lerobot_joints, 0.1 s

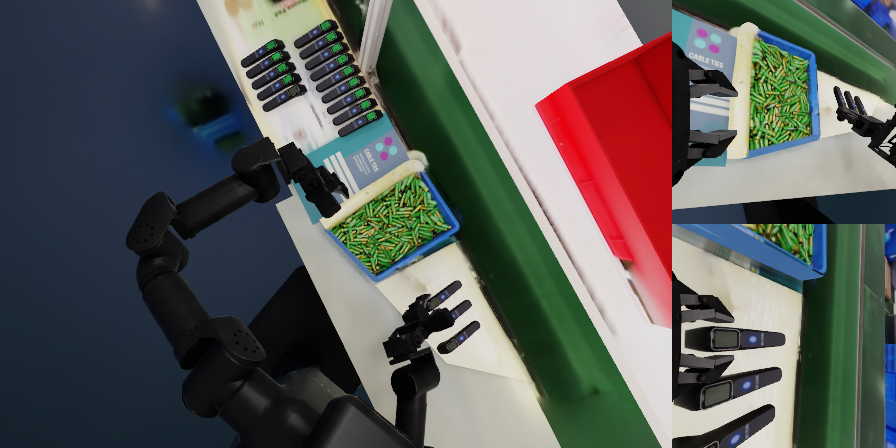R joints 14 -18 31 -118 -51 31 -67, 347 -120 40, 62 -18 -76, -28 -96 0, 44. L joints -11 65 -23 -100 3 -5 -69, 397 292 163, 6 -56 -83, -96 20 -21, 45. Camera 305 219 1215, 4 3 -100, 64 -77 0
{"right_j1.pos": 13.5, "right_j2.pos": -17.8, "right_j3.pos": 31.4, "right_j4.pos": -117.5, "right_j5.pos": -51.3, "right_j6.pos": 31.3, "right_j7.pos": -67.0, "right_grip.pos": 41, "left_j1.pos": -11.0, "left_j2.pos": 64.7, "left_j3.pos": -23.3, "left_j4.pos": -99.7, "left_j5.pos": 3.5, "left_j6.pos": -4.8, "left_j7.pos": -69.4, "left_grip.pos": 43}

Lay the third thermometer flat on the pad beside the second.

{"right_j1.pos": 13.5, "right_j2.pos": -18.1, "right_j3.pos": 30.6, "right_j4.pos": -121.5, "right_j5.pos": -53.8, "right_j6.pos": 34.1, "right_j7.pos": -70.2, "right_grip.pos": 42, "left_j1.pos": -11.0, "left_j2.pos": 64.7, "left_j3.pos": -23.3, "left_j4.pos": -99.7, "left_j5.pos": 3.5, "left_j6.pos": -4.8, "left_j7.pos": -69.4, "left_grip.pos": 43}
